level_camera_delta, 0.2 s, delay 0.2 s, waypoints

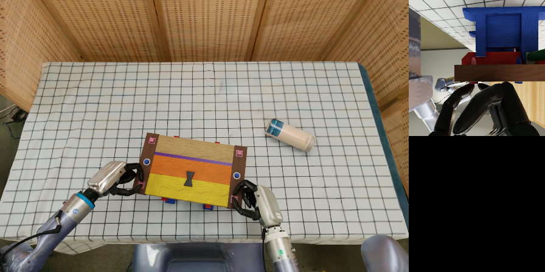R 74 690 97, -97 8 25, 25 -3 97, 6, tips -18 102 101, -39 112 131, -40 85 90, -52 87 72, -66 87 59. L -184 693 134, 93 33 -16, 18 -1 98, 6, tips 13 99 102, 38 109 132, 33 85 81, 45 87 64, 61 89 53. Camera 850, -1 93 38, 100 1 0

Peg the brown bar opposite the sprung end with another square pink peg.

R507488502499501500540t496496511i499516505 L500484496499500500529t503498507i501511504r500500500
